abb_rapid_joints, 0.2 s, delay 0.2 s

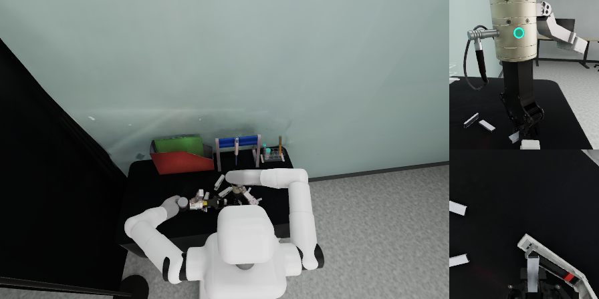R joints 96 12 -121 -78 -32 -59 40, 395 -46 68, -7 -7 -100, -64 77 -1, 12. L joints -61 46 109 -75 -67 -38 -41, 377 41 89, 6 -98 -18, -100 -7 1, 32. Camera -119 52 1247, 62 -3 -79, -7 -100 -2
T_ROB_R: MoveAbsJ [95.8,12.3,-121.3,-78.1,-32.0,-58.6,39.9], vmax, fine, tool0;
T_ROB_R: g_MoveTo 12.1;
T_ROB_L: MoveAbsJ [-60.8,46.0,109.5,-75.0,-67.0,-38.0,-40.8], vmax, fine, tool0;
T_ROB_L: g_MoveTo 31.7;

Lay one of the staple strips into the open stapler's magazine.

T_ROB_R: MoveAbsJ [94.4,9.7,-119.1,-77.4,-60.1,-68.2,17.5], vmax, fine, tool0;
T_ROB_R: g_MoveTo 8.1;
T_ROB_L: g_MoveTo 31.8;
